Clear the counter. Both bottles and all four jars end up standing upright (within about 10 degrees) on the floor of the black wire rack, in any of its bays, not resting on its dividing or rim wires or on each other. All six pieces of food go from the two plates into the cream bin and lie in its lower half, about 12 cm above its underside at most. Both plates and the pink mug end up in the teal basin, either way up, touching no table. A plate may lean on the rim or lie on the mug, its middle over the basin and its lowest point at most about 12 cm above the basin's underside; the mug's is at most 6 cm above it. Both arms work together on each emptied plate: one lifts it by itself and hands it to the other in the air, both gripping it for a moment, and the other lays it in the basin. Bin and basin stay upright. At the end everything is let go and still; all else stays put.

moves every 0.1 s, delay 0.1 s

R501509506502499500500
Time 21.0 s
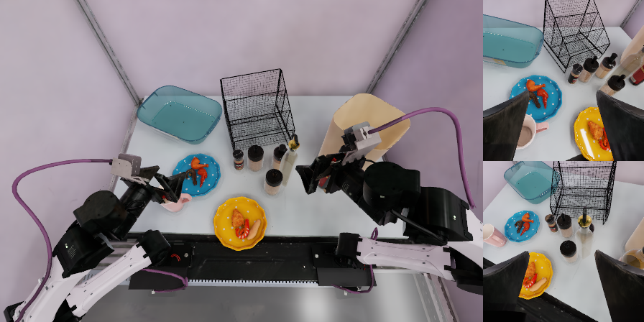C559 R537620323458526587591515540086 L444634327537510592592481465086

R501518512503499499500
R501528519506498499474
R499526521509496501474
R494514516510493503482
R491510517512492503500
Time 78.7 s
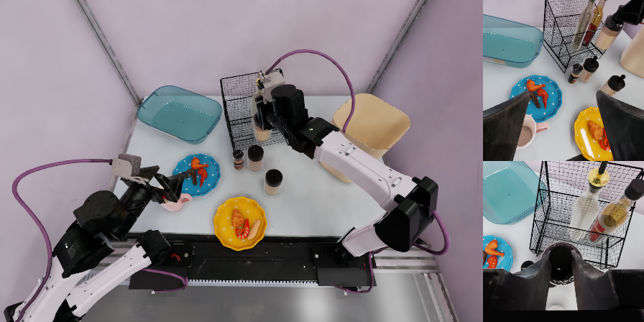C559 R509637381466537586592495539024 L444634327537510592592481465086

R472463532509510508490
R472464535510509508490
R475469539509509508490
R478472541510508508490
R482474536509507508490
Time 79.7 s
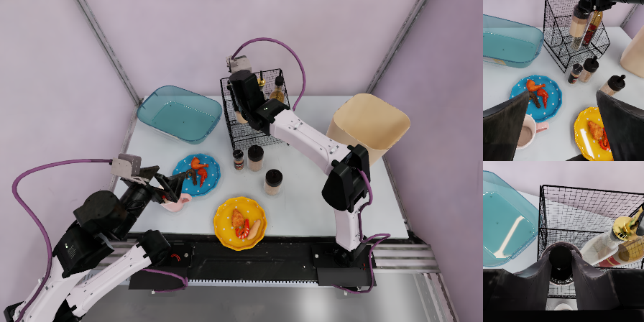C559 R492641402480534592597491524024 L444634327537510592592481465086

R497471513510501511490
R498472513510501510490
R498476513509501510490
R499481514508501509490
R499484514507501508490
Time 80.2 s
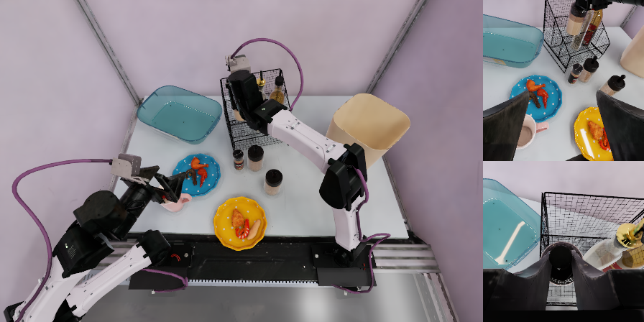C559 R491640405480530593597493524024 L444634327537510592592481465086

R499486514506501507490
R499484511506501507490
R499481509506500507490
R499480507506500507490
R499480507506500507490
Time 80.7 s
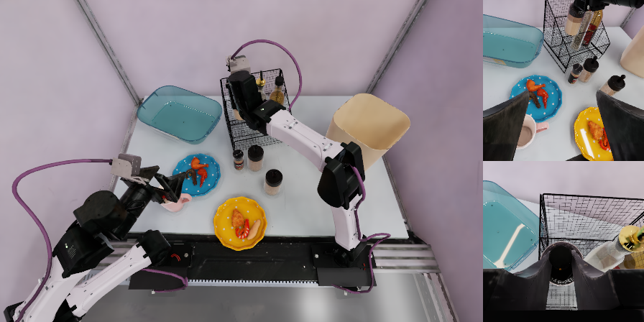C559 R491642406480529593597493523024 L444634327537510592592481465086

R499480507506500507490
R499480507506500507490
R499481507506500507490
R499483505505500506490
R498486502503499504490
R497491500502499503490
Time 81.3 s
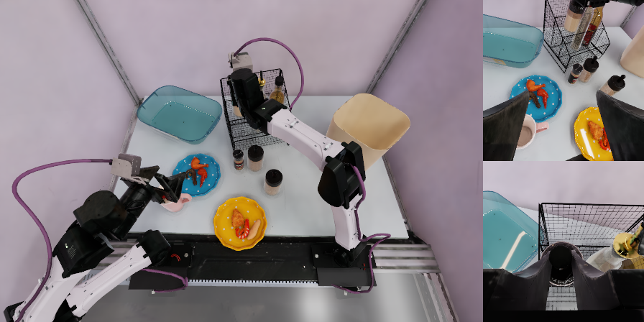C559 R491639409480525595598496521024 L444634327537510592592481465086

R497494498
R497494498
R498495498
R499496498
R500496499
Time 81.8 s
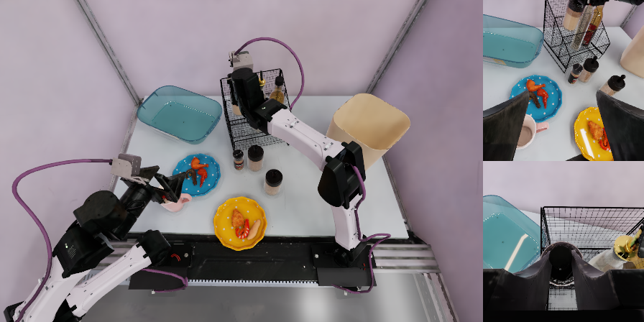C559 R491638409479524595598498522024 L444634327537510592592481465086

R500496499
R501496499
R500496499
R501496499
R501496499
R501497499
R501498499
R501498499
R501498500
R501498499
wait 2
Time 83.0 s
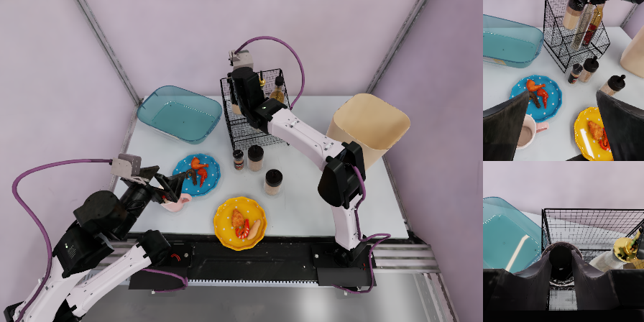C559 R491637409479523595598499522024 L444634327537510592592481465086

hold
R501504500
R501507500
R501510501
R501512501
R501515501
R500516501
R500516501
R500514502
R500514502
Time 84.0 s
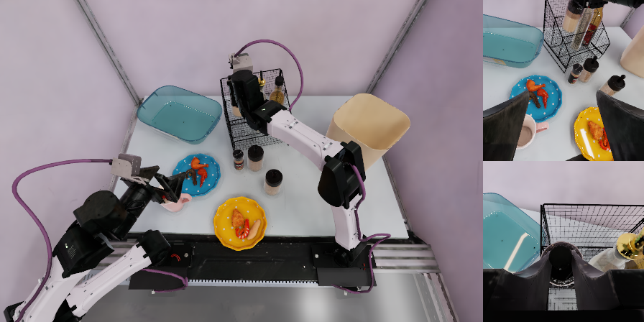C559 R491640409479524595598498522024 L444634327537510592592481465086

R500515502
R500515502
R501513502
R501513503
R501514503499500500490
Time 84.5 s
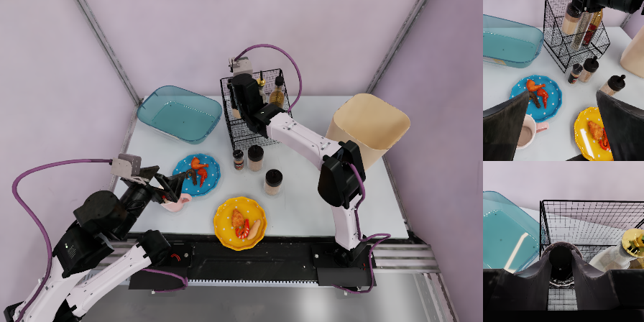C559 R490643409479524595598498522024 L444634327537510592592481465086

R501516503
R501518503
R501521503
R500521503
R500522503
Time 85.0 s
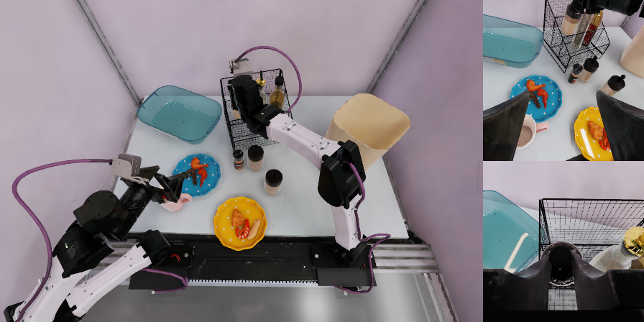C559 R491644409479524595598498522024 L444634327537510592592481465086

R500522504
R500525504498500500490
R500526504
R500527504
R500527504
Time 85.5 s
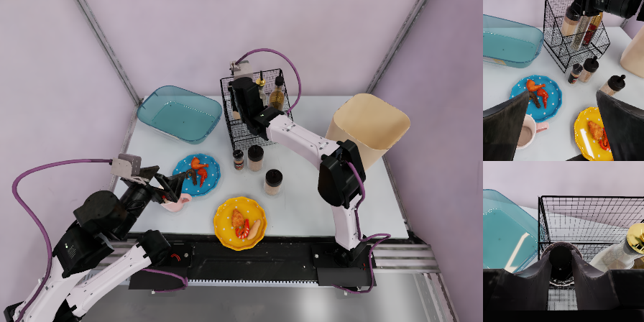C559 R491646409479524595598499522024 L444634327537510592592481465086

R500528504497500499490
R500528504497500499490
R499531504497500499490
R499533505497500498490
R499536505496500498490
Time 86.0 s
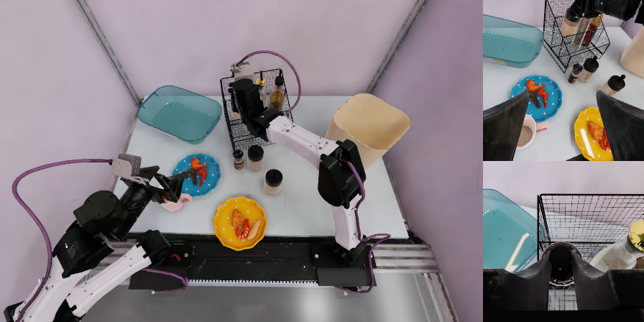C559 R491647410479524595598499522024 L444634327537510592592481465086

R499534505496500498490
R499537505496500498490
R499540505496500498490
R499542505496500498490
R498543506495500498490
R498543506495500497490
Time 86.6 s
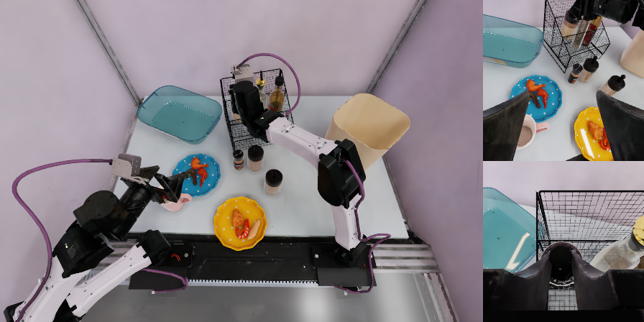C559 R491650410479524595598500522024 L444634327537510592592481465086

R498540505496500497490
R499539504496500498490
R499538504496500498490
R499539504496500498490
R499541505495500497490
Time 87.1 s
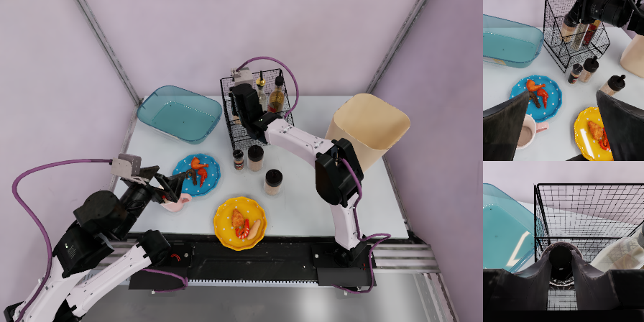C559 R491653411479525595598500522024 L444634327537510592592481465086

R500542505495500497490
R500540504495500497490
R500539504495500498490
R500539504495500498490
R500541504494500498490
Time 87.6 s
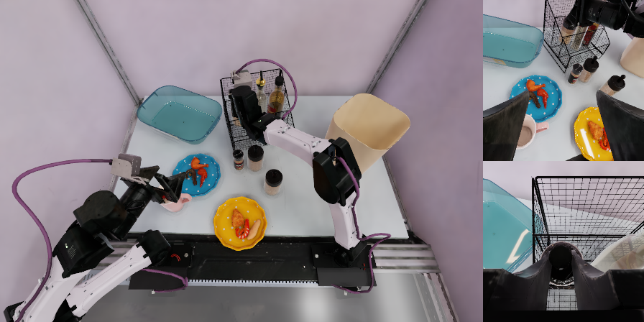C559 R490656411479526594598500522024 L444634327537510592592481465086

R500543504494500497490
R500543504494500497490
R501540503494500497490
R501539503494500497490
R501539503494500497490
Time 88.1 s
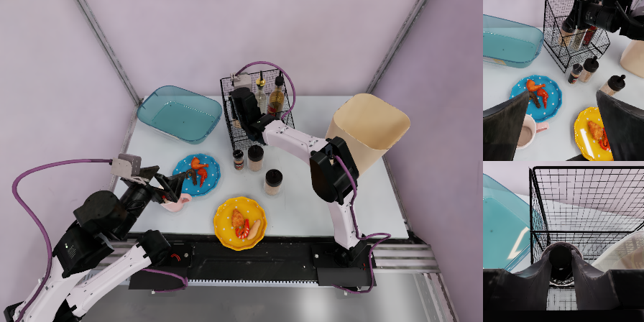C559 R490660412479529594598500522024 L444634327537510592592481465086

R501541503494500497490
R501542503493500497490
R501541503493500497490
R501537503494500497490
R502534502495500497490
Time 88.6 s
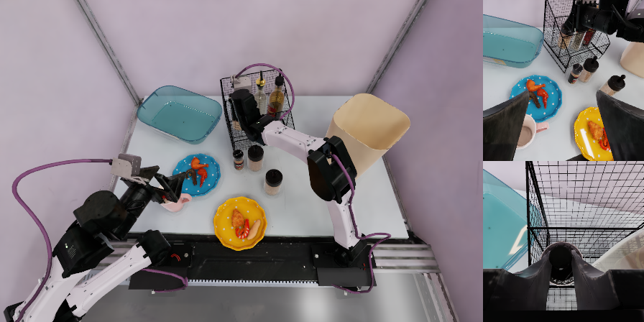C559 R490664412479531593598500522024 L444634327537510592592481465086

R502530501495500497490
R502529501495500497490
R502529501495500497490
R502529501495500497490
R502527501496500497490
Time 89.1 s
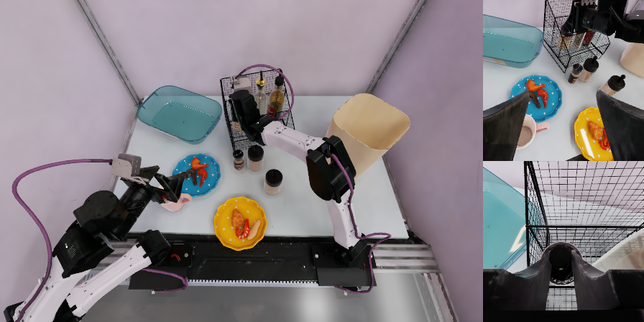C559 R490666413479532592597500522024 L444634327537510592592481465086

R502521500497500498490
R501513499
R500504498
R500504498
R500504498
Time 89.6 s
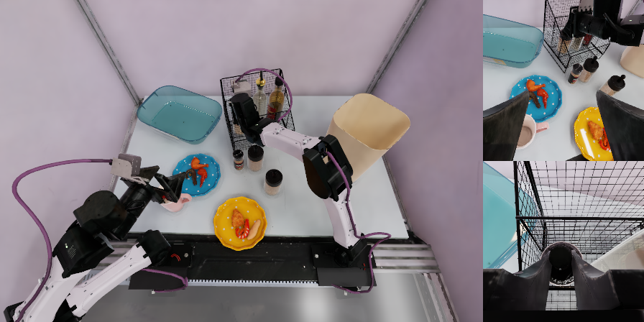C559 R490671413480534592598499522024 L444634327537510592592481465086

R501504498
R501504498
R501504498
R501504497
R501504497
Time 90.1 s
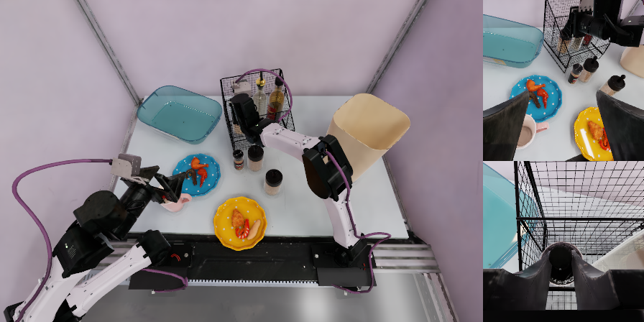C559 R490671413479533592598500522024 L444634327537510592592481465086

R501504498
R502504498
R502503498
R501503498
R501503498
R501504498
R502503498
R502503498
R501504498498500498514
R501503498498500499513
R501503498498500499512
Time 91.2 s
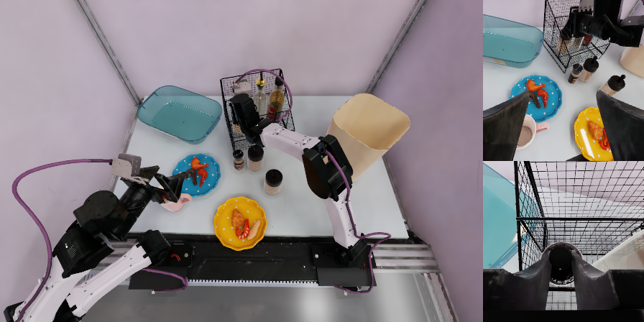C559 R490671413479534592598500522029 L444634327537510592592481465086

R501501499
hold
hold
hold
R503492490
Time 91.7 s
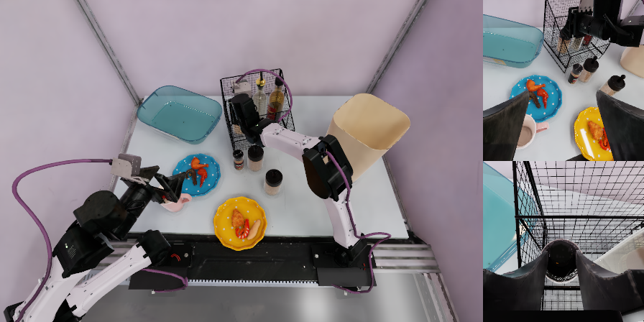C559 R490671413480534592598500522035 L444634327537510592592481465086

R505483482
R510479471499499498500
R512474464499498499500
R513478461500495500500
R513487460500492500500
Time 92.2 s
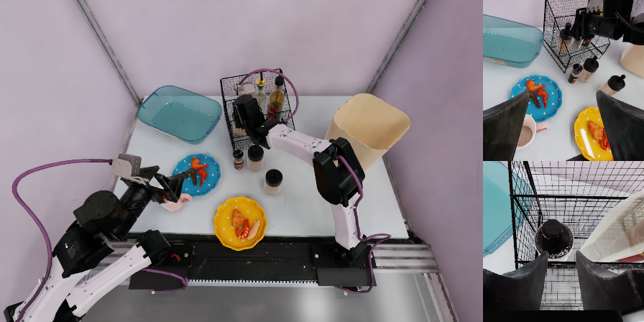C559 R496669404480541589597497523035 L444634327537510592592481465086

R513494462500490501500
R512494465503488503540
R510488467506487504540
R510483468509487506538
R501474482512489508512
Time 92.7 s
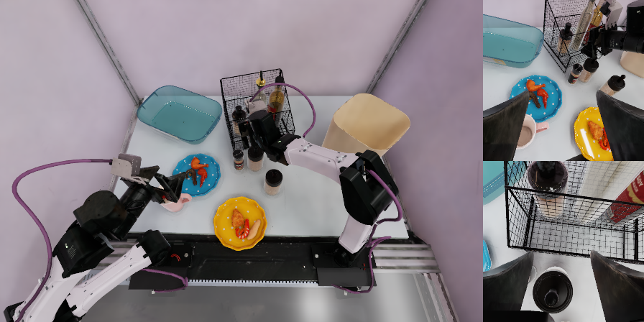C559 R505675385473551582594495534076 L444634327537510592592481465086

R500471483513489510507
R501471483514489510500
R507476475513488509500
R504474483512491508500
R503472484512491508500
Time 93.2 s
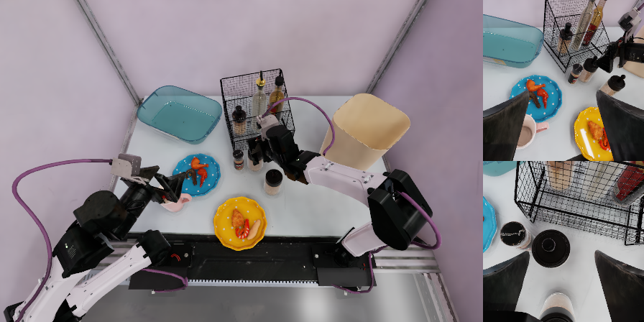C559 R512675369461549578589498546085 L444634327537510592592481465086

R503474483511491508500
R508482474509490506500
R505482481508492505500
R505482481507492504500
R507488477504492502500
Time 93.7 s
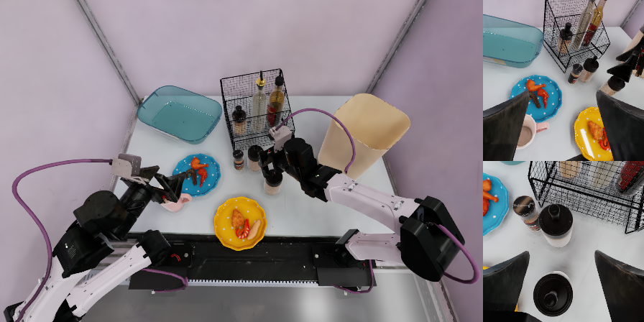C559 R517671358453544576585500553085 L444634327537510592592481465086

R512496470501492499500
R510495476501493499500
R507494481501494499500
R505497484500494499500
R505501484499495498500
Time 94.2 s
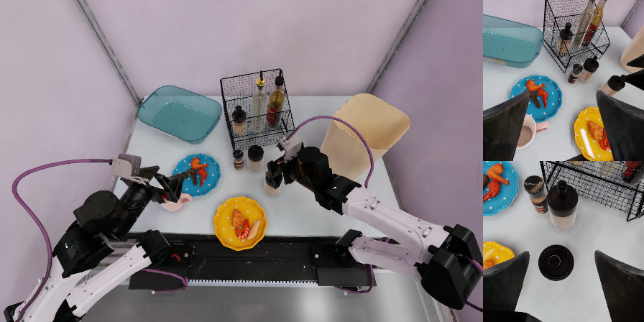C559 R522671348449547572582500558085 L444634327537510592592481465086

R504499486500495498500
R502497490501496499500
R499496496502496500500
R498496498502497500500
R497496499502497501500
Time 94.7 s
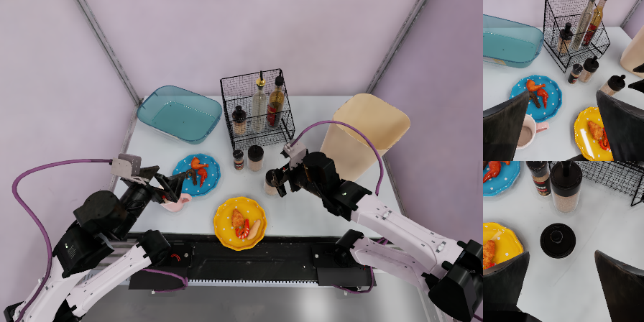C559 R526673341449552568580500560085 L444634327537510592592481465086

R497494498503497501500
R497493498504497501500
R497492498504497501500
R496493501504497501500
R494493503504497502500
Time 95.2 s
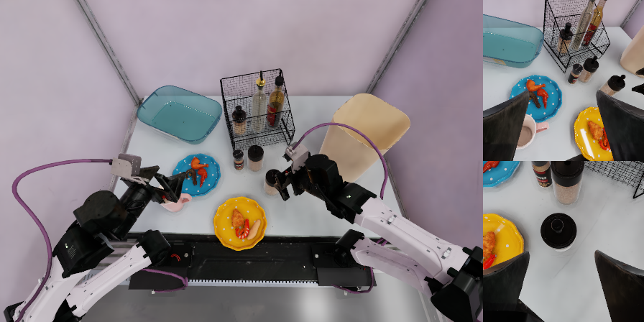C559 R528674338449555566580500561085 L444634327537510592592481465086

R492493505504497502500
R491492506505497502500
R491491507505497503500
R491490508506498503500
R491490508505498503500
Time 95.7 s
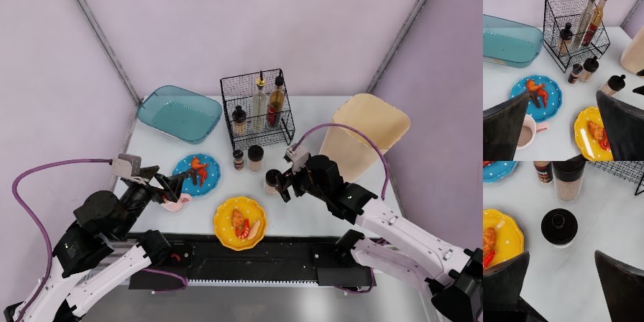C559 R528674337449556565579500562085 L444634327537510592592481465086

R492491508505499503500
R493492507504499503500
R495493505503499502500
R497495503502499502500
R498497501
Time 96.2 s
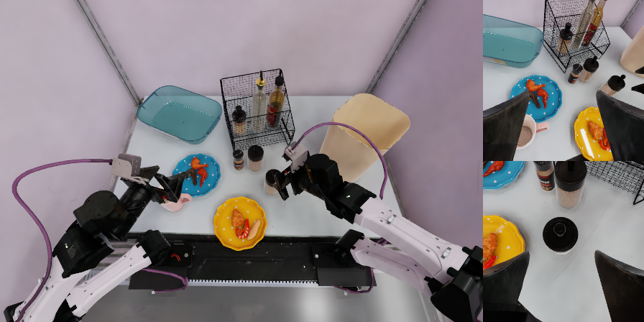C559 R527672339447552566578500563085 L444634327537510592592481465086

hold
hold
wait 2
R497510504
R492521509
R489529513
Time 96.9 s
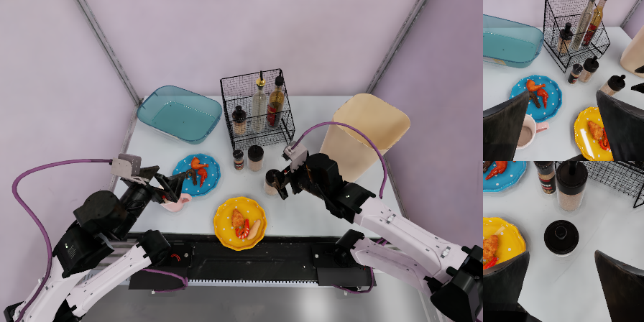C559 R526673340446552566577500563085 L444634327537510592592481465086

R489530513
R489520512
R489510512504501503500
R490506511504501503500
R492507509503501502500
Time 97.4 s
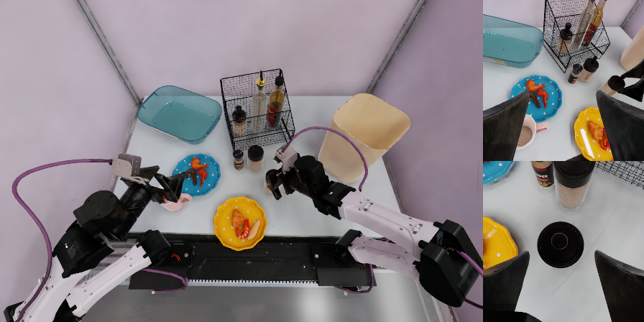C559 R522684344447554565577500564085 L444634327537510592592481465086

R495506507502501502500
R496506505
R497506504
R497507504
R498509504
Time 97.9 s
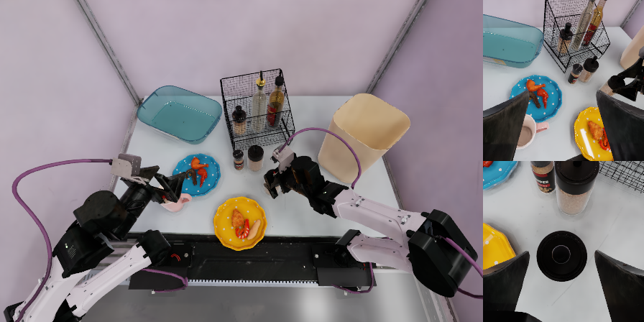C559 R520686346446552566577500564085 L444634327537510592592481465086

R498509503
R499506502
R500503501
hold
R501502499
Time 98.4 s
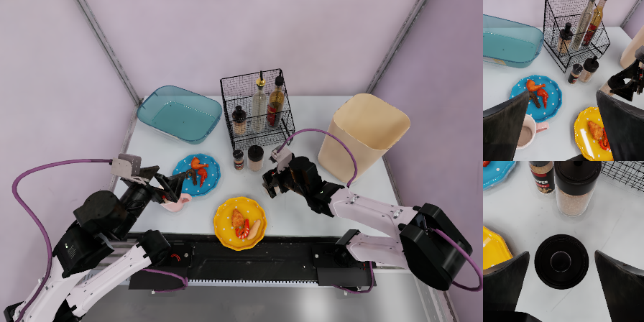C559 R519688347446552566577500564085 L444634327537510592592481465086

R501502499
R501502499
hold
hold
R501500500500501500460
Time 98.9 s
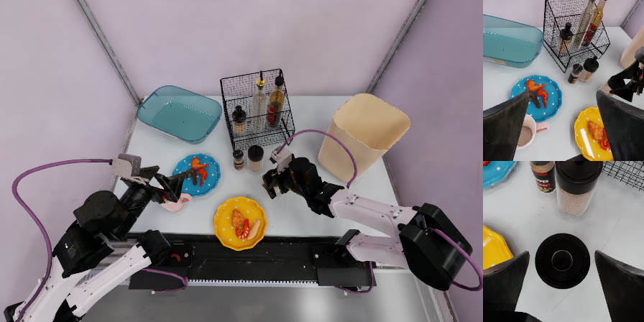C559 R519689347445552566577500564085 L444634327537510592592481465086

R501500501500501500460
R501500501500501500460
R501500500500500500460
R501500500500500500460
R501500500500500500460
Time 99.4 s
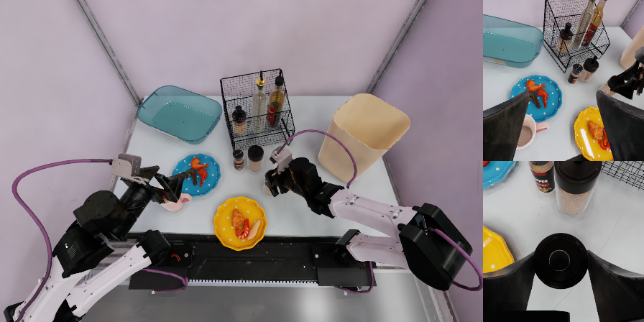C559 R519689347446552566577500563062 L444634327537510592592481465086

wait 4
R501487500
R501474500
R500459502
R498444506
R495425515505501503490
R495414520507502504490
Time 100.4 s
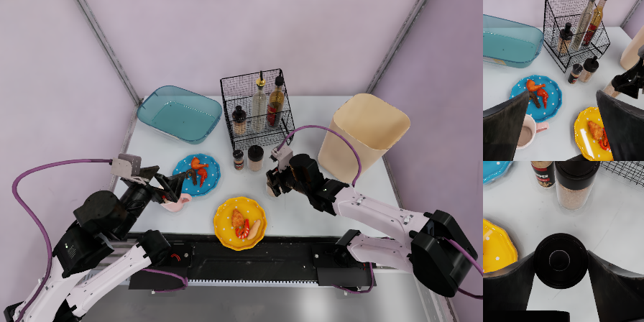C559 R520683345448557564577500563062 L444634327537510592592481465086

R498409526507504504490
R500432520506503503490
R502434522505503502490
R500444532505506501490
R498439546506509501490
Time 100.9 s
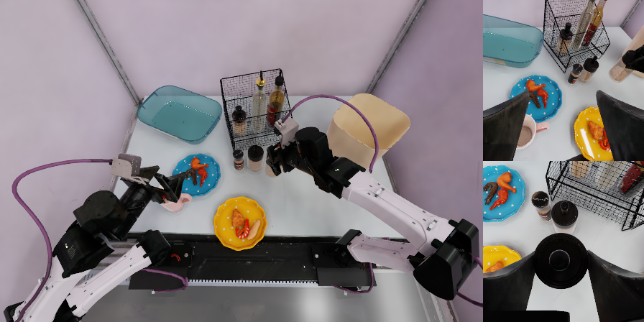C559 R520659353449551569580500560062 L444634327537510592592481465086

R494445555511511504490
R494455556513512505490
R494466554513512505490
R494467545512510505490
R489464549515510507490
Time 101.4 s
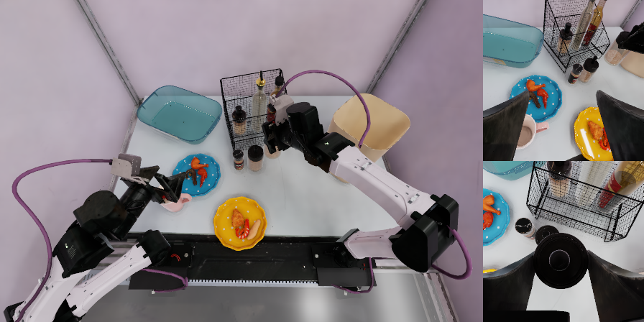C559 R518653368458552574586496551062 L444634327537510592592481465086

R486461551517510509490
R483461556518511510490
R481469552517509509490
R483473545516508509490
R486472536515506509490
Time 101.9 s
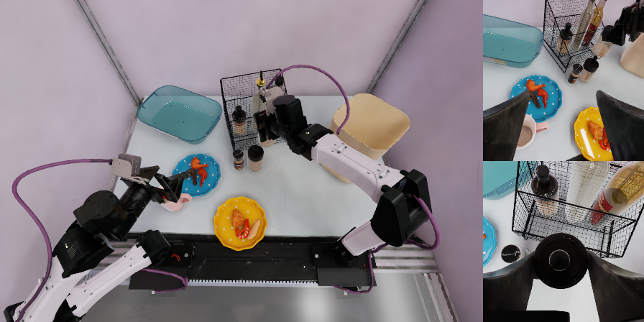C559 R514657382466549580590494543062 L444634327537510592592481465086

R489470531514505509490
R491469527514504509490
R492470524513503509490
R492473521512502508490
R494474518511502507490
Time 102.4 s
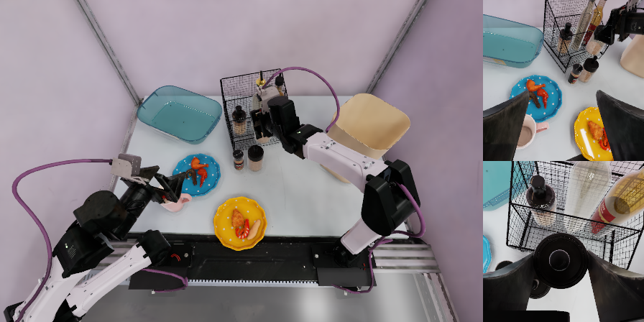C559 R512660388467545583592494540062 L444634327537510592592481465086

R495476518510502506490
R496479518509502506490
R496481519509502505490
R497483520508502505490
R497483517507502504490
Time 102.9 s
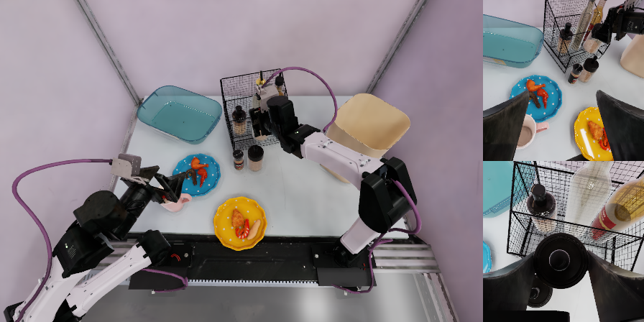C559 R510659390466542584592495539062 L444634327537510592592481465086

R498483514506502504490
R498484512506502503490
R499484511505501503490
R499484511505501503490
R499484511505501503490
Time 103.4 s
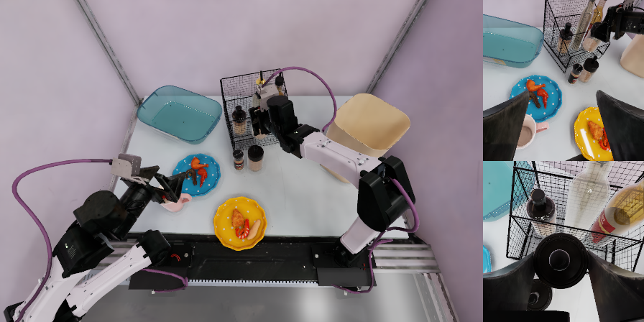C559 R510659391466540585592495539062 L444634327537510592592481465086

R499484511505501503490
R498485508505501503490
R498486505504501502490
R497486503504500502490
R498487503504500502490
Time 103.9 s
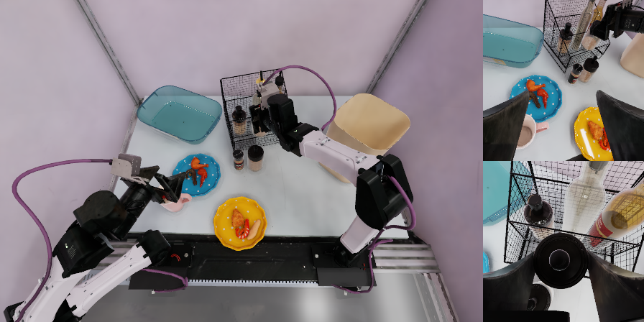C559 R510659394467539586592495538062 L444634327537510592592481465086

R498489502503500502490
R499493501
R499495500
R500496499
R500497499
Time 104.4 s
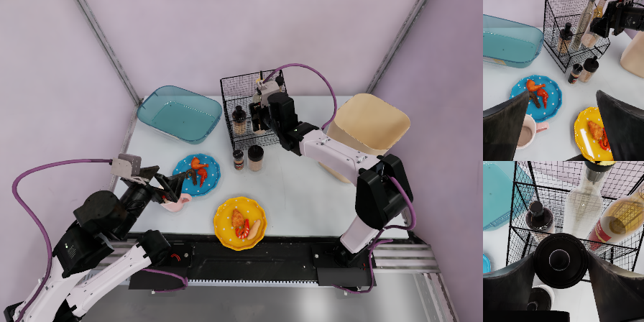C559 R510656395466536587593496538062 L444634327537510592592481465086

R500497499
R500497499
R500498499
R501498499
R501498499
R500498499
R500498499
R500498499
R501498500
R501498501
R501498503
R501501503
R500504504
R500507504
R500511503
R500515503
R500520502
R501525501497500498490
